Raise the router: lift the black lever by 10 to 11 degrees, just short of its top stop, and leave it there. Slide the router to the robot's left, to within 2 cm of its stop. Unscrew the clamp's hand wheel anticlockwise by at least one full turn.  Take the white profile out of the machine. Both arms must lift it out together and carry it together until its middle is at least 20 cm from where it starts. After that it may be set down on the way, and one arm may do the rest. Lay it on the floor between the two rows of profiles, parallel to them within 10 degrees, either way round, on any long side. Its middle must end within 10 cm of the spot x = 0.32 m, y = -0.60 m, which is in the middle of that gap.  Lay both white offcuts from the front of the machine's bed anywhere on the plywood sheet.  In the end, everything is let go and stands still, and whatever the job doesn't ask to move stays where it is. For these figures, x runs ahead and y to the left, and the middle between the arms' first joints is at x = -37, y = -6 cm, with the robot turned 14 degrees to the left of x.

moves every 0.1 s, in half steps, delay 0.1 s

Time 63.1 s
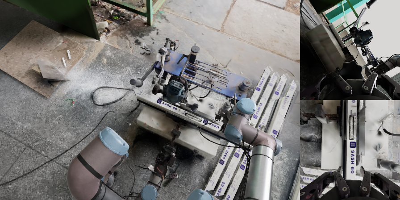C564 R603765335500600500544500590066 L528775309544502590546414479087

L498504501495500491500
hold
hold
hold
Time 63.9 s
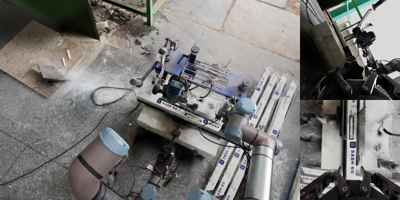C564 R603765335500600500544500590066 L528776309544502590541411482087

L498502501556502613500
L498500501568502638500
L498502501575502651500
L498500501577502659500
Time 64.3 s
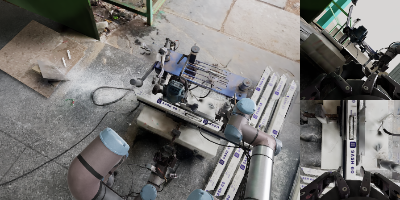C564 R603765335500600500544500590066 L528776310544502590571438466087

L498500501579502662500
L500500500579502664500
L498498501580502666500
L496496502582502669500
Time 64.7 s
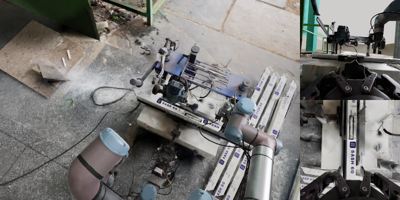C564 R603765335500600500544500590066 L528776310544502590590504456087

L495494503565502633500
L493492504548502597500
L495494503531502561500
L496494502516500534500
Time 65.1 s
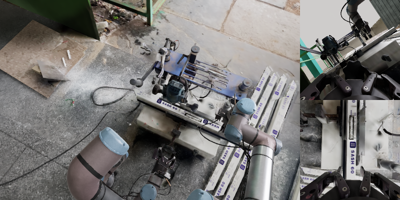C564 R603765335500600500544500590066 L527775310543502590569564466087

L496498502497500495500
L498500501484500466500
L498502501466500428500
L498504501452498399500
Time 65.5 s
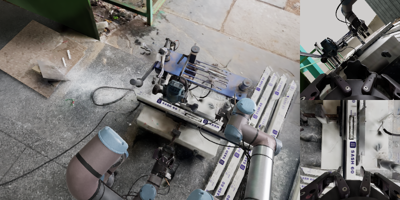C564 R603765335500600500544500590066 L527775310543502590569563466087

L498506501442498379500
L498508501435498367500
L500508500432498362500
L500510500430498358500
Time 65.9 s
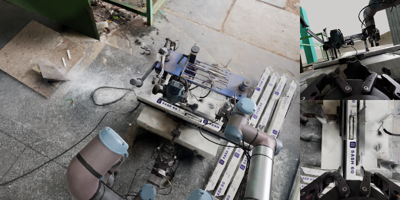C564 R603765335500600500544500590066 L527776310544502590590508456087

L502508499430498358500
L504508498429498356500
L505506497431498355500
L505504497431498355500
